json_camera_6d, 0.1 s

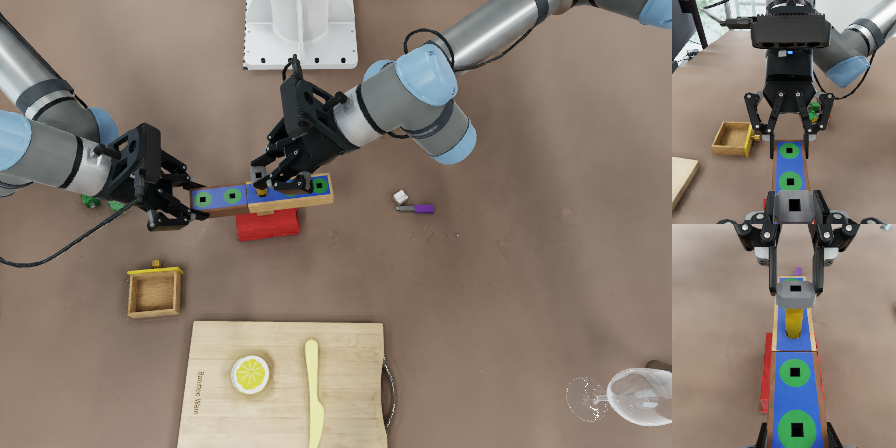R -233 -37 774, 61 22 76, 15 91 -38, 49. L -120 -81 717, -79 35 51, -16 -91 38, 36. Camera 803, 4 -39 -92
{"right": {"position": [-0.233, -0.037, 0.774], "rotation": [0.780, -0.349, -0.520, 0.153, 0.911, -0.382], "gripper": 0.049}, "left": {"position": [-0.120, -0.081, 0.717], "rotation": [-0.596, -0.220, -0.772, -0.157, -0.911, 0.381], "gripper": 0.036}}

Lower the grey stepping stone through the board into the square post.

{"right": {"position": [-0.233, -0.037, 0.774], "rotation": [0.780, -0.349, -0.520, 0.154, 0.911, -0.382], "gripper": 0.008}, "left": {"position": [-0.121, -0.080, 0.720], "rotation": [-0.596, -0.223, -0.771, -0.155, -0.911, 0.383], "gripper": 0.000}}
